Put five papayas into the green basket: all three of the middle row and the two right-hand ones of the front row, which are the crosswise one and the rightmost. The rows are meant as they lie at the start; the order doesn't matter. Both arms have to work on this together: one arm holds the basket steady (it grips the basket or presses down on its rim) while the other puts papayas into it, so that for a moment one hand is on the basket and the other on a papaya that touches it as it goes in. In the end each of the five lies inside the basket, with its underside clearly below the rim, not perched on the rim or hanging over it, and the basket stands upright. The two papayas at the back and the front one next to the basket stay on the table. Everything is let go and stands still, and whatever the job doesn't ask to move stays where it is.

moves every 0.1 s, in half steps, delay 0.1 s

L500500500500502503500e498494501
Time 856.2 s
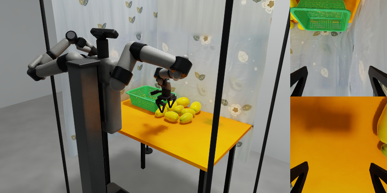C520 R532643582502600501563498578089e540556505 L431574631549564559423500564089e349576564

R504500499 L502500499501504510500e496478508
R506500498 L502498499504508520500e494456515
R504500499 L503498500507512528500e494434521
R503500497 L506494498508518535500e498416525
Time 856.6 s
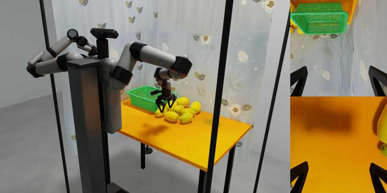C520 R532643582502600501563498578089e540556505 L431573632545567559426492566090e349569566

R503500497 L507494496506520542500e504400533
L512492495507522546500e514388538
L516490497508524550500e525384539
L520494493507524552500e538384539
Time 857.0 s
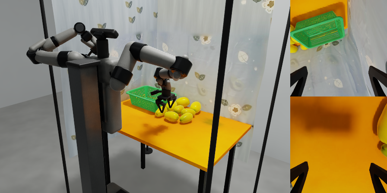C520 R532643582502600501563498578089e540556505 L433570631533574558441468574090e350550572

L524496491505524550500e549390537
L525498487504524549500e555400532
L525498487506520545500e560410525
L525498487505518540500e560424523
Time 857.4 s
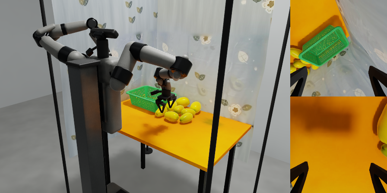C520 R532643582502600501563498578089e540556505 L438568630516580557468449580090e359530579

L524498488503516531500e554440518
L518500490502512524500e543456514
L509504492500508516500e526474509
L505504496498504507500e512488505
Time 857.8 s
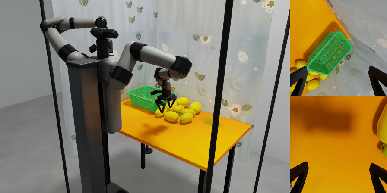C520 R532643582502600501563498578089e540556505 L443567628506580559486442580090e368519582

L500504497
L499506498
L499506498
L499504498
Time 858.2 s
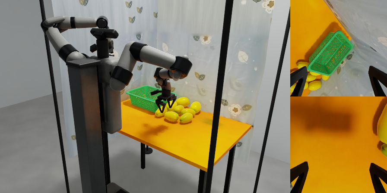C520 R532643582502600501563498578089e540556505 L443567628506580559488442580090e369518582

L499504498
L500504497
hold
hold
hold
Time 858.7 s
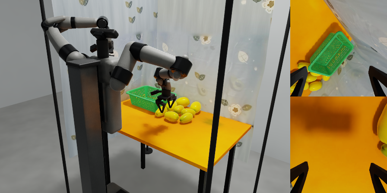C520 R532643582502600501563498578089e540556505 L443567628505581559488442581090e370517582

hold
L502504509501498502500e507496502
L507514530502498506500e524484516
L515532558506496513500e548472536
L522556583507496520500e574464558
L529578598509500526500e599464579
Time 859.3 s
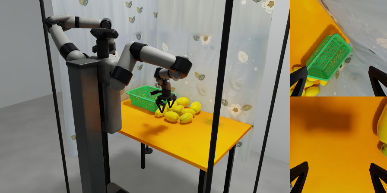C520 R532643582502600501563498578089e540556505 L445571636500579561490439579090e376514587

L533600605511504532500e617478593
L536622603511510535500e631496601
L543642592513520534500e638520603
L551656574511528532500e637544599
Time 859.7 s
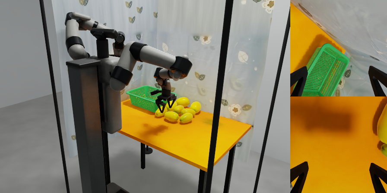C520 R532643582502600501563498578089e540556505 L453591658487571569507431572090e399511604

L557662549510534528500e634564589
L563660526508538522500e623576572
L562650503504540517500e606582555
L561626488503536510500e585576539
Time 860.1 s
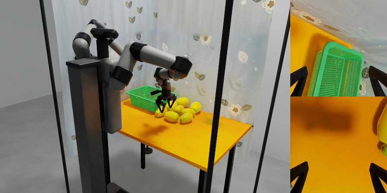C520 R532643582502600501563498578089e540556505 L463618668490564577532429563090e422521620

L547596482501528504500e562560524
L531560484500518503500e536538512
L510524494500508503500e515516506
L504502502
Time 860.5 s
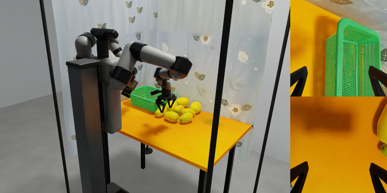C520 R532643582502600501563498578089e540556505 L473639664502563577548431555090e435533626

L500498503
L500498503
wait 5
R508504516 L499518527500500500495
R514506533 L498534551500500500495
R513506525 L494532536499498498490
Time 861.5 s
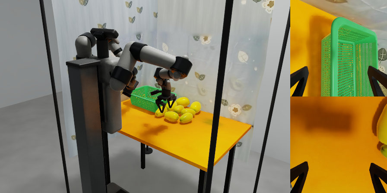C520 R532643583502600501563498578089e540556506 L474639669504561579548429552086e435535626

R518508537500500503500 L494540524496500501490e483544527
R528514552499500508500e510514544 L503546534497502500490e484554531
R523510543502500506500e507508533 L488538533496496501490
R520506543502500512500 L483528520497496503490
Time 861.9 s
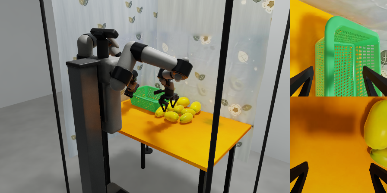C520 R537645591499600501563500577089e542560513 L475646677505561579548429552069e434542630

R525510558502498522500 L496524514497498500490
R537510557503500519500 L499520521499498498490e492526512
R522520542500500518500 L499520508497500500492e489524512
R512524537498498520500 L494518502
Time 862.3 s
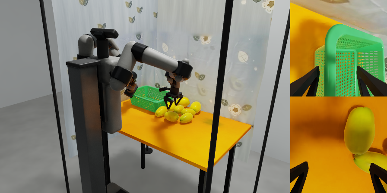C520 R543646602489599503562504578089e543563518 L474649682505561579548429552053e434546632

R517520536500500516500 L491512505
R512514527500500513500 L495506507
R505514519501500510500 L496506501498498501495
R507514515 L497506497498498501495
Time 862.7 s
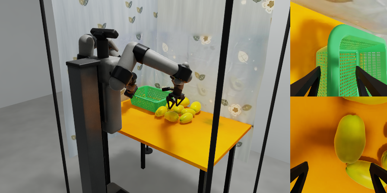C520 R546649608480598504561509579089e544568523 L474650683504561579548430552050e433548633

R507512512 L497506497497498500490
R506510510 L499504496497500500490
R506508510 L499504496497500500490
R511508509 L500502497498500501490
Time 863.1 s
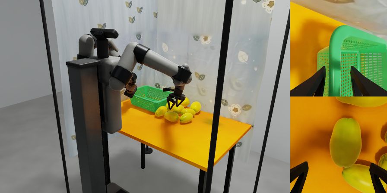C520 R547651611478597504561511579089e544570526 L473651683503562579548430553035e433548633

R511508509500500503500 L500502497500500500490
R509508508 L502502499499500498490
R505506503 L502502499500500500490
R503504500 L500498500500500500490
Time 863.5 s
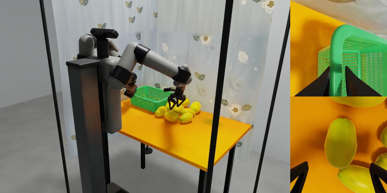C520 R548652613477597504561511579089e543572527 L473651682503562578548430553018e433548633

R503504500 L500498500500500500492
R504504499 L501498502500500500495
R504502499 L500500500500500500495
R504502499 L500500500500500500505
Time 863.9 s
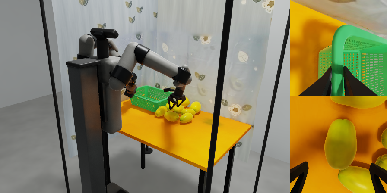C520 R548652613477597504561511579089e543572528 L473651682503562578548430553016e433548633

hold
hold
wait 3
R496524501503504500500
R488548502504506499500
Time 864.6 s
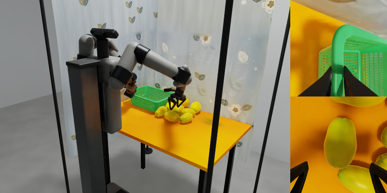C520 R548653613477597504561511578089e543573528 L473651682503562578548430553016e433548633

R489544499
R490536501
R496534501
R494534502
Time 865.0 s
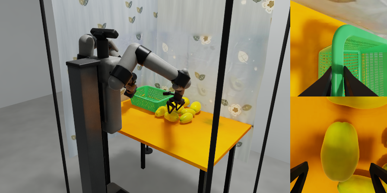C520 R547660613477597506562510578089e543577528 L473651682503562578548430553016e433548633

R492532499
R494526499
R496520501
R494518499
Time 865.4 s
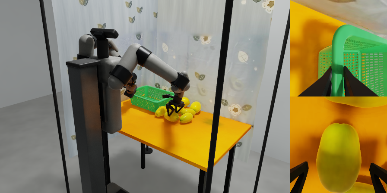C520 R546665614477597506563510577089e542580530 L473651682503562578548430553016e433548633

R494518499
R494516499
R496516501
R496516501
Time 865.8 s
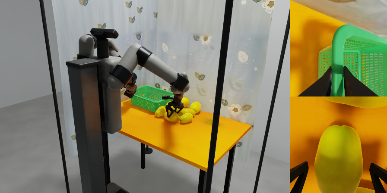C520 R545667614477597506563510577089e542581530 L473651682503562578548430553016e433548633

R496514498
R496508498500500500495
R499506498500500500495
R500504500500500500490
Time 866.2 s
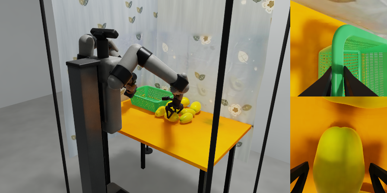C520 R545669614477597506563510577086e542582531 L473651682503562578548430553016e433548633

R499504498502500499490
R497502500502500499490
R497502500500500500490
R496500501500500500490
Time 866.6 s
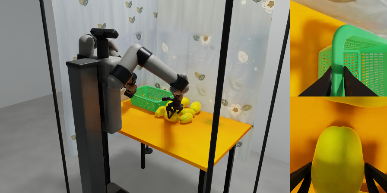C520 R545669614477597506563510577071e542582531 L473651682503562578548430553016e433548633

R499500498500500500490
R499500498500500500490
R498500501500500500495
R498500501500500500495
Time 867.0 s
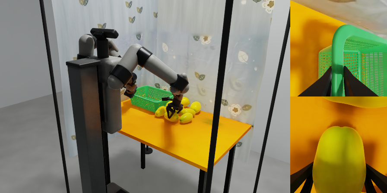C520 R545669614477597506563510577067e542582531 L473651682503562578548430553016e433548633

R500500500500500500495
R502500499500500500505
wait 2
R499478511
R498458523
R496428539
R492406556
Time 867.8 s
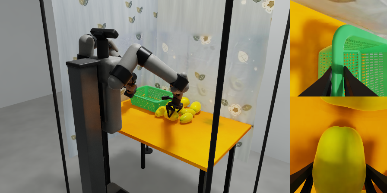C520 R544666615477597505563511577067e542581532 L473651682503562578548430553016e433548633

R485394570506500501500
R480392579508500501500
R469406588517502502500
R462418594523506502500
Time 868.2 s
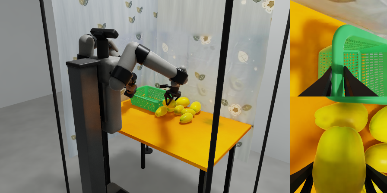C520 R541648628477597509563508577067e542575538 L473651682503562578548430553016e433548633

R460450586523506502500
R462472576523504502500
R465480571521504503500
R476492543511504504500
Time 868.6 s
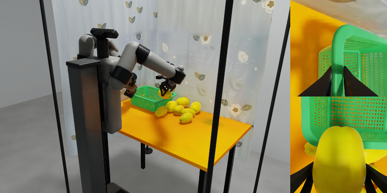C520 R534638645478594525565496575067e540577545 L473651682503562578548430553016e433548633

R474496547513504503500
R477500560518508500500
R471504568521508503500
R476502546513504503500
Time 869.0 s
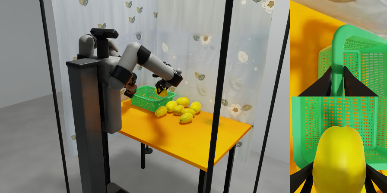C520 R527638655477591535568489573067e537582550 L473651682503562578548430553016e433548633

R482504547514504501500
R479506559518506500500
R468512568521508503500
R470510546514504504500
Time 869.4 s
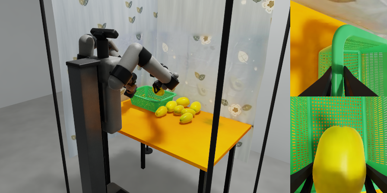C520 R523640666478586546571482568067e533588555 L473651682503562578548430553016e433548633

R476510546515504503500
R476514556518506500500
R469522562520506502500
R469516544514502504500
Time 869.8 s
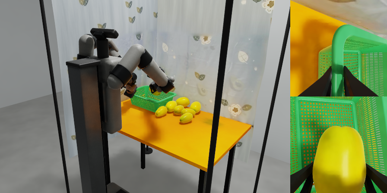C520 R517643676479580556573474564067e527594560 L473651682503562578548430553016e433548633

R475518542514504501500
R478522549518506500500
R467534554518506503500
R470528536511502504500
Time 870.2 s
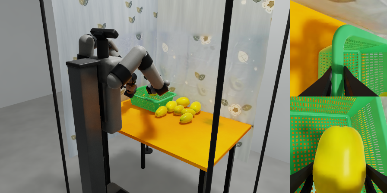C520 R511648685480573565574468559067e520599565 L473651682503562578548430553016e433548633

R476526533513504503500
R479532544517506502500
R469544541515504503500
R475530520507502502500
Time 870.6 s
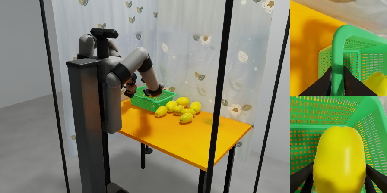C520 R505654693481566573576463553067e512603570 L473651682503562578548430553016e433548633

R487518519
R494518524504502499500
R487524522
R487518516504500502500
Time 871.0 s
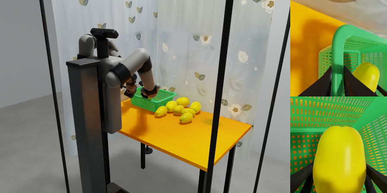C520 R502661696482564574576462552067e506603575 L473651682503562578548430553016e433548633

R491510511
R495512507
R498512507
R497512505
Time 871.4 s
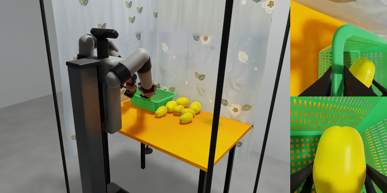C520 R501663698482563575576461551067e503601578 L473651682503562578548430553016e433548633

R497510505
R497510505
R495512504
R493510504
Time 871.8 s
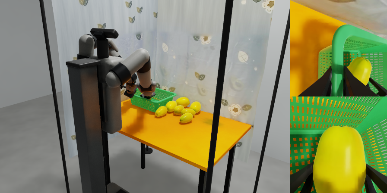C520 R501666699482563576576461551067e501600581 L473651682503562578548430553016e433548633

R496508501
R496508498
R496508495
R498508494
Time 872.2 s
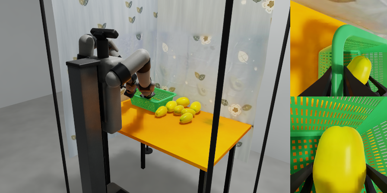C520 R500666700482562576576460551067e499599582 L473651682503562578548430553016e433548633

R499506496
R502506496
R502504499
R502504499
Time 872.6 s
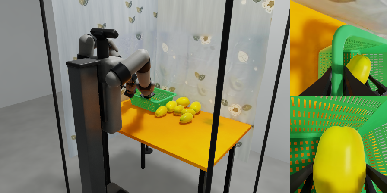C520 R499666700482562576576460551067e499599582 L473651682503562578548430553016e433548633

R500504497
R499506496
hold
hold
